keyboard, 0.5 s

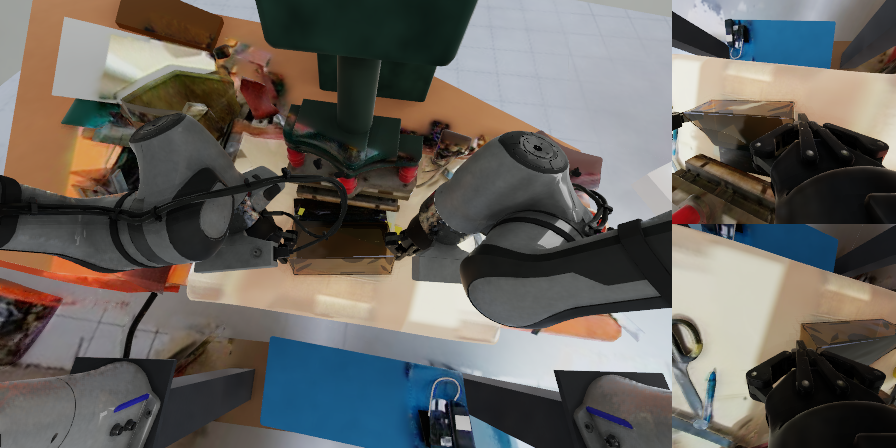R 131 565 185, -24 97 -2, -97 -24 1, 0. L -120 562 179, 26 95 -16, -96 26 0, 0. Camera 605, -1 91 42, 100 1 0

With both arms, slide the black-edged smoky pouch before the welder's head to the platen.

R> d22 r5 s1 l2 L> a22 r5 s1 j2
